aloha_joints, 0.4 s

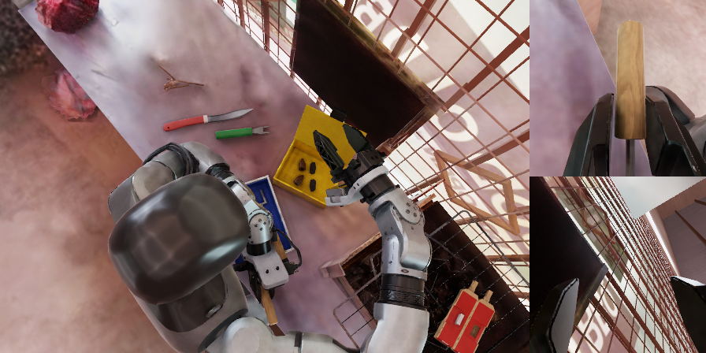R joints -102 -64 78 6 -61 -21 -34, 321 30 273, 14 98 -16, -82 20 53, 65. L joints -51 25 -62 -31 -42 57 -31, 63 -107 53, -45 -72 -53, -89 38 24, 19. Camera 89 -77 867, 16 20 -97, 78 -63 0
[-0.888, 0.441, -1.090, -0.549, -0.733, 0.993, -0.536, 0.23, -1.787, -1.114, 1.368, 0.098, -1.066, -0.359, -0.590, 0.80]

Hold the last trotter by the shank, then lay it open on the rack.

[-0.939, 0.412, -0.837, -0.652, -0.956, 1.169, -0.498, 0.00, -1.787, -1.114, 1.368, 0.098, -1.066, -0.359, -0.590, 0.79]
